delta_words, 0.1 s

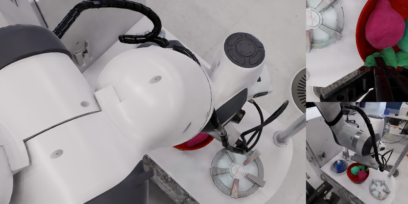R 146 943 305, -1 100 0, -83 -1 56, 0. Camera 1036, 0 94 33, 100 0 0

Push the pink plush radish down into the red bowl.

R left 4 away 3 tipaway 0
